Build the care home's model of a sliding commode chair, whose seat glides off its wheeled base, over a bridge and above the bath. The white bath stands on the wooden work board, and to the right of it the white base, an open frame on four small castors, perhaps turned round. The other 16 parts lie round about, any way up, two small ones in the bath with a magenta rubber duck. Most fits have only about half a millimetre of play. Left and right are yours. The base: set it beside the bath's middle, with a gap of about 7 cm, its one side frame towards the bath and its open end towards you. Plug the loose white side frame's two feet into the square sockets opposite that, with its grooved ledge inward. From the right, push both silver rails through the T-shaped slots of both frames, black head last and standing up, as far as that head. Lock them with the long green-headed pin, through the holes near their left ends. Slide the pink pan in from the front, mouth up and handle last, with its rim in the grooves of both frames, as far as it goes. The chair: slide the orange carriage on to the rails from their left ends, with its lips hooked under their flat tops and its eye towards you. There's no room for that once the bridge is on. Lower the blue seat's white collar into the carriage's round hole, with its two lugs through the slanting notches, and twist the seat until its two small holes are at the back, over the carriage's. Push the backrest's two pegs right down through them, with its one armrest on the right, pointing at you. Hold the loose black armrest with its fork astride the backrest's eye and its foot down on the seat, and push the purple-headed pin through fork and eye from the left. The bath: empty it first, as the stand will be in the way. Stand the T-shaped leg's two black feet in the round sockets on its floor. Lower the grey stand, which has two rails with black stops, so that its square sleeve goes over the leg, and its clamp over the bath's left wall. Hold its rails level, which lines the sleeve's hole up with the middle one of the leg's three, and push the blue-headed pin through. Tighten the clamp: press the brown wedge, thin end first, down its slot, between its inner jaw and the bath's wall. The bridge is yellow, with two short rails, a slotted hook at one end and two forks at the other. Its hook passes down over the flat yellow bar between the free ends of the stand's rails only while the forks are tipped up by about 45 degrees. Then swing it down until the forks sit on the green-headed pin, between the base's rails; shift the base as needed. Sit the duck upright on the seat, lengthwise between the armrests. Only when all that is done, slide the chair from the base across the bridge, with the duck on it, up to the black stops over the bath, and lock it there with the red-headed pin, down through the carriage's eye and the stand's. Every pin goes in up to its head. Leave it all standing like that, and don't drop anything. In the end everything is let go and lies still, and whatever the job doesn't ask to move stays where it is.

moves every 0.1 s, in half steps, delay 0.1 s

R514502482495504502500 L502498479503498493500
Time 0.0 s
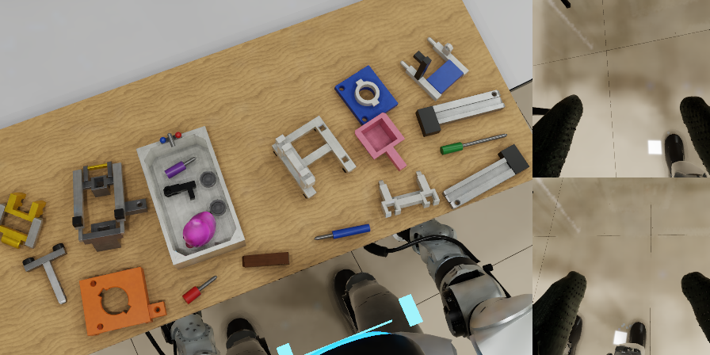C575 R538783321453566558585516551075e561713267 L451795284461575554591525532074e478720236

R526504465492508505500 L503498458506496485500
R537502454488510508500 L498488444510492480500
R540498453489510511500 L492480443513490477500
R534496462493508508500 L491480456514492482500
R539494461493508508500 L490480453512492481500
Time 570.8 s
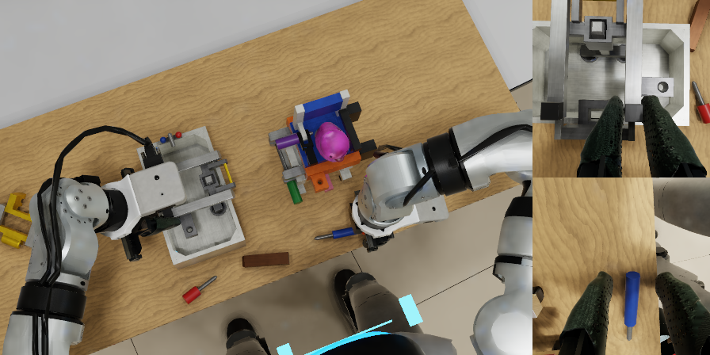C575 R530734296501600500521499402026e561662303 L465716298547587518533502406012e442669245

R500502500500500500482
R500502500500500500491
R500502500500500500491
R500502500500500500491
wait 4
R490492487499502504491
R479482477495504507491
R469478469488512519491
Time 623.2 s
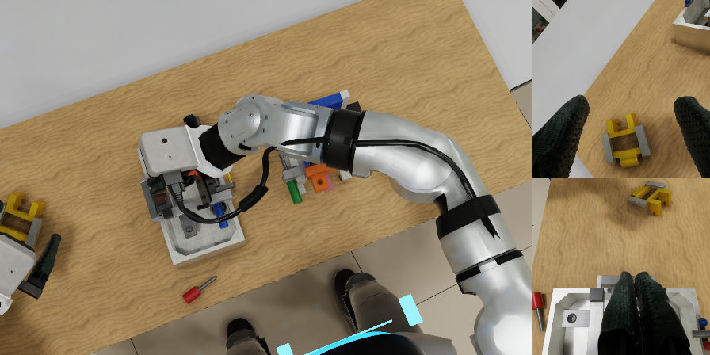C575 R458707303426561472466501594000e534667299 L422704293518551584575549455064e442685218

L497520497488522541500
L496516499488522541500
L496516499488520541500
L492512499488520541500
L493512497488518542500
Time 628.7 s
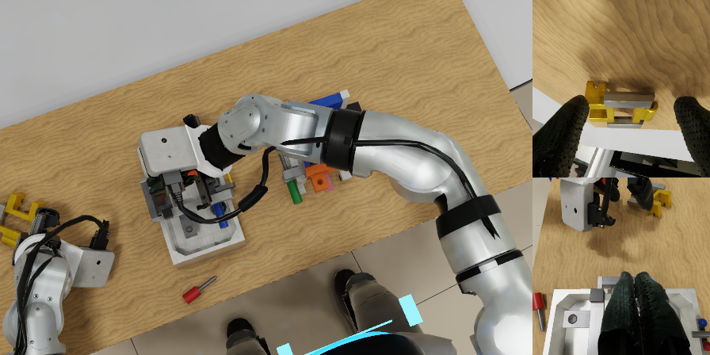C575 R458707303426561472466501594000e534667299 L417729293465583543466532411064e441686228

L497506507
L497508507
L498504506
L500500504
L501498503
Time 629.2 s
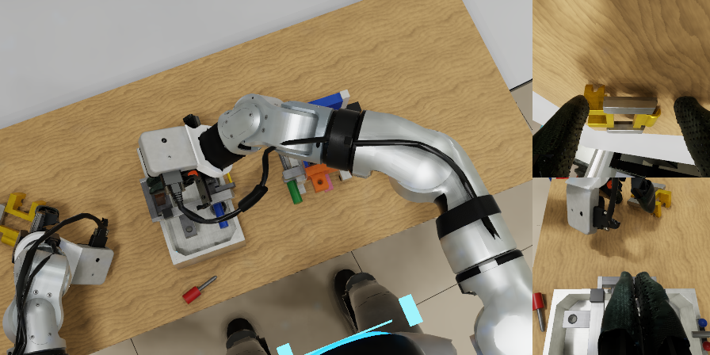C575 R458707303426561472466501594000e534667299 L416731294465583543466532411064e441687230

L501498503
L500498504
L500498504
L501498503
L503498503
L503496503
L503496503
L503496503
L503496503
L503496503
L501498503502502501460
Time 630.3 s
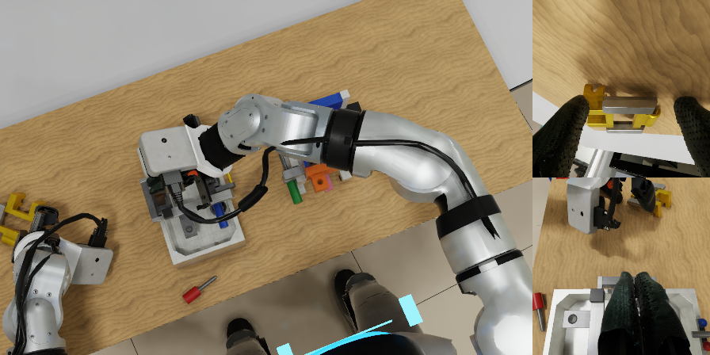C575 R458707303426561472466501594000e534667299 L416731294464583543466531411064e441687230

L501498503502502501460
L499498502502500501460
L500500500500500500460
L498500499499500502460
L498500499499500502460
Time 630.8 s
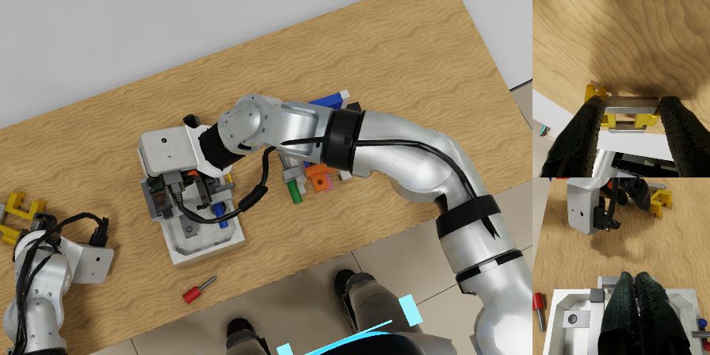C575 R458707303426561472466501594000e534667299 L416730294465583544465532412041e441687230

hold
hold
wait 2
R510490506500500500522 L508480501
R522478509503500499522 L518462503
R539470515513500499515 L539446509510510491490
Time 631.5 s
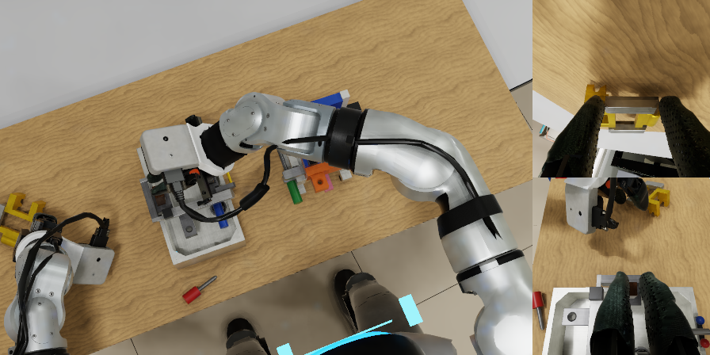C575 R459706304426561473466500594014e535666300 L417729294464583543465530411041e441686229

R548468510523498496500 L554438515517520483490
R537478504521498495500 L549452513515520484490
R539480504519498496500 L559458514515522484490
R549476513514500497500 L565458515515522484490
R557470520516502498500 L570454514515524484490
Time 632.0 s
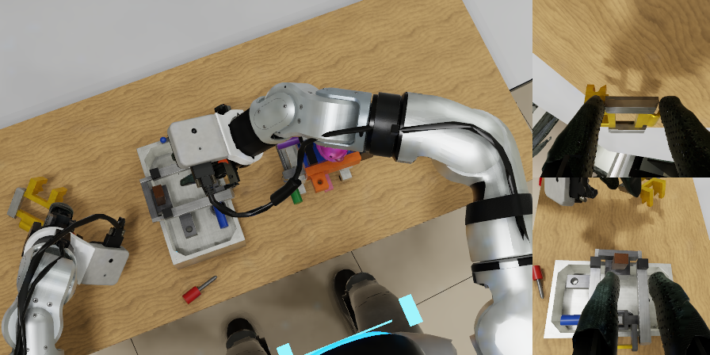C575 R469699308427566482467489594022e545660302 L427719296476581553458541419041e440683227

R554470515507500498500 L576454515515524484490
R552470514500500500500 L577458513515524484490
R555468517 L581458512515524484490
R535478509497500501500 L555472508511516489490
R529480507493500502500 L555472508511516489490
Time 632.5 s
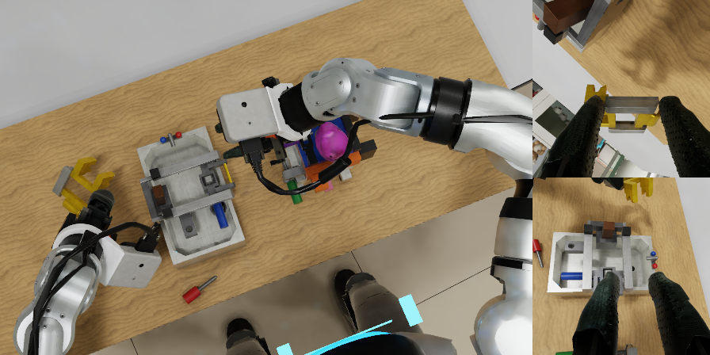C575 R482693314427567487470486594022e557655302 L443710299495577564449553432041e440681225

R531480510487502501500 L561468509511518487490
R539474515484504502500 L575464510512524485490
R533476515481504504500 L583464513515526484490
R527482513480504503500 L586466512515528484490
R522488511482504502500 L575472510512526485490
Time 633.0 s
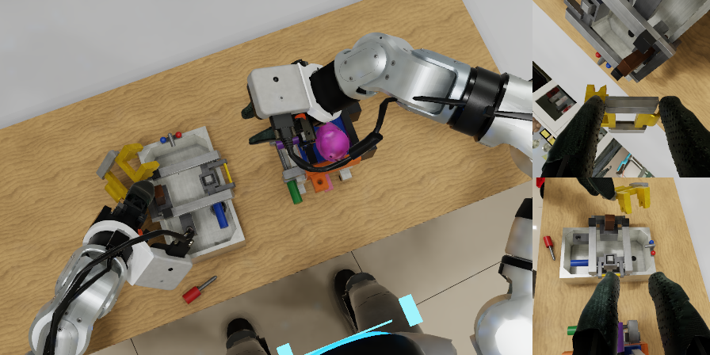C575 R489688316426565483472493596022e563653301 L457704301511571569444562445041e440681227

R514494508489504502500 L574472509515528484490
R509500505493502502500 L572476507512530485490
R503502503 L564482506511528487490
R501502503 L556484505511526487490
L547490501509524488490
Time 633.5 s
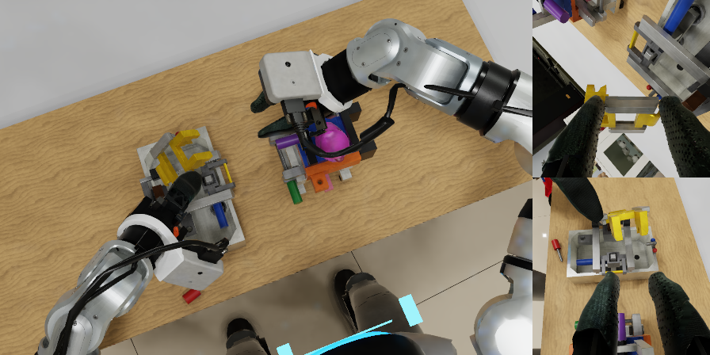C575 R491686317425564480473499596022e564653301 L472698303531562572440572464041e440684231

L540490503509522488490
L532492502506518490490
L521496502503512493490
L517496500503512493490
L519496501505514491490
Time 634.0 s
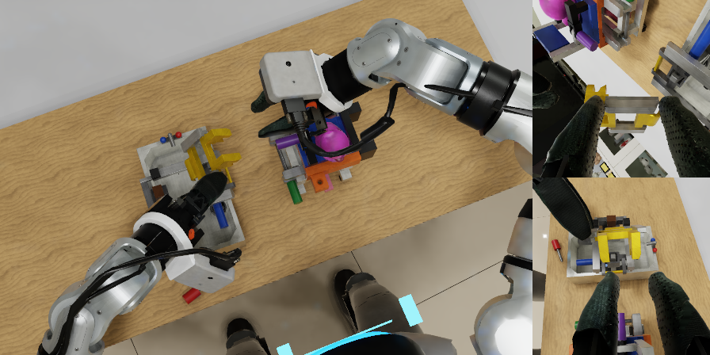C575 R491686317425563480473499596022e564654301 L479697303544557570439576476041e441686233

L521496502506516490490
L521496502505516491490
L519498501505516491490
L514498501503510493490
L508498501502506494490
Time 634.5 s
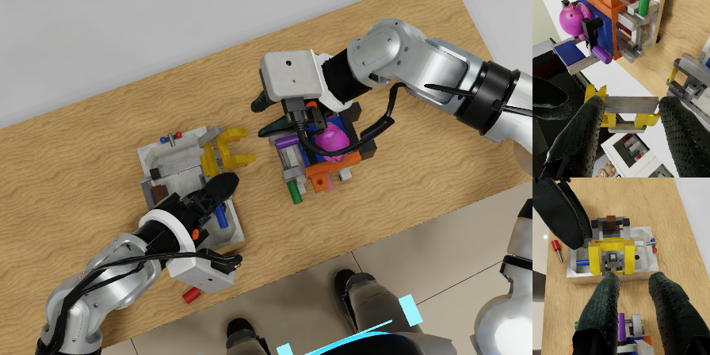C575 R491686317425563480474499596022e564654301 L482696303553552567441579486041e441687234

L504498500
L504498500
L504498501
hold
L504498501
L504498501
L504498501
L504496501
L504496500
L504498500
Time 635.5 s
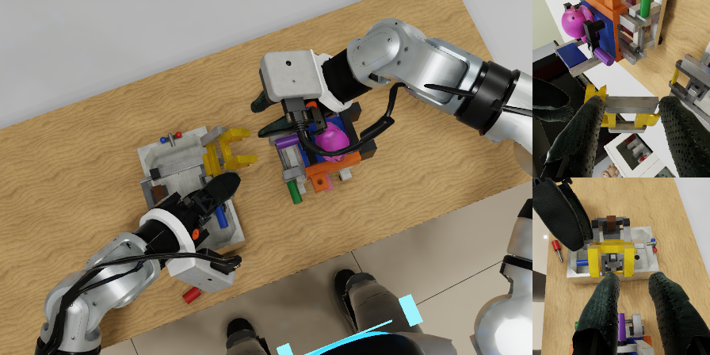C575 R491686317425563480474499596022e563654301 L483696303554551566441579487041e442687234

L504498500
hold
R486506497
R474510494500496500500
R476508495
R483508500
R489510502
R487512501
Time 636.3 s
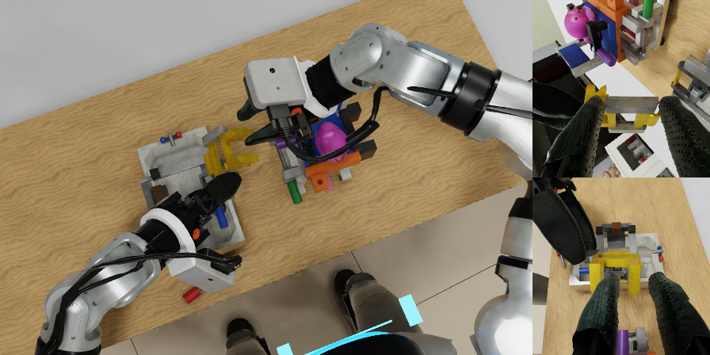C575 R487688315426563476471501596022e560655302 L483696303555551566441580488041e442687235

R489512502
R492508503
R494508504
R493508502
R493508502
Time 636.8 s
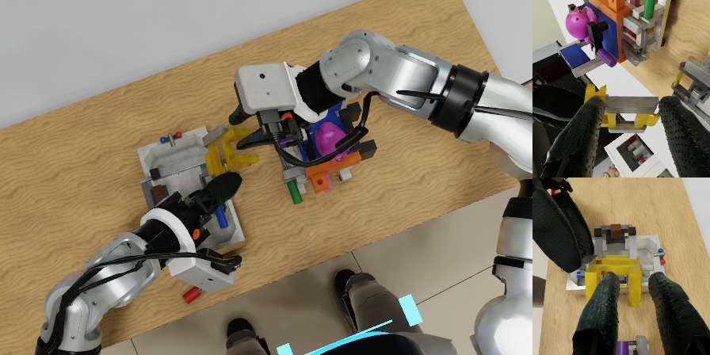C575 R485690315426563476471501596022e558656302 L483696303556550566442580487041e442687235

R493508502
R495504502
R499502504
R500502504
R500502504
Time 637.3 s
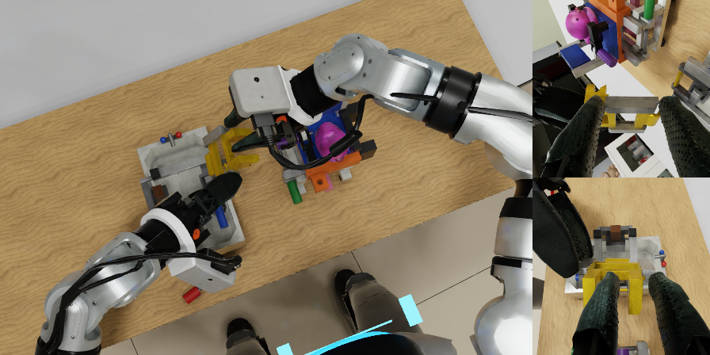C575 R483691314426563477471501596022e557657303 L483696303556550566442580487041e442687235

hold
hold
R501500503503500499479
R501500503503500499479
R501500503503500499491
R501500503503500499492
R501500503503500499492
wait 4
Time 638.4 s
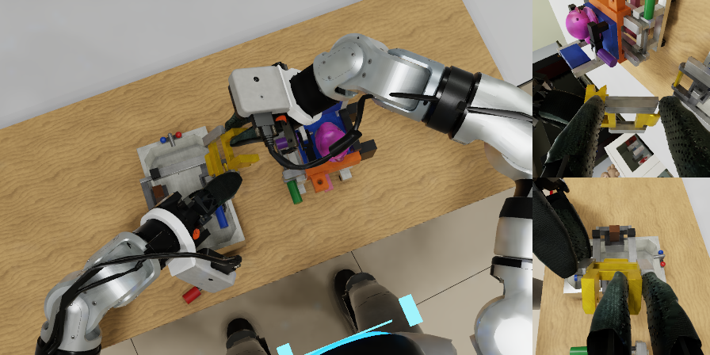C575 R483691315425563477471500596010e557657303 L483696303556550566442581487041e442687235

L500500500499500502534
L498500499499500502534
L498500499499500502529
R498496499 L498502499500500500509
R498496499 L497502501
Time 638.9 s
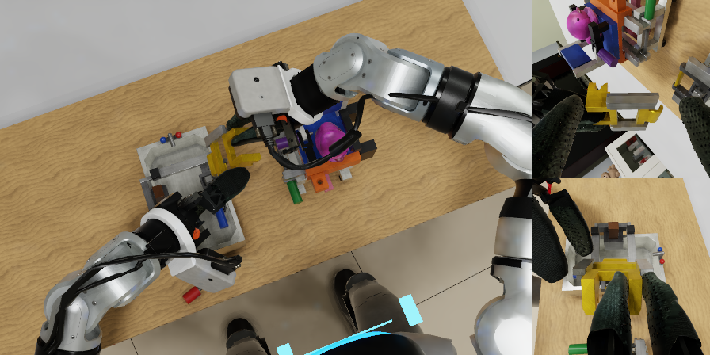C575 R484692315426564478471500596009e557657303 L483696303556550566442581488073e442687235

L497500501
hold
hold
hold
L491492490
L482484480
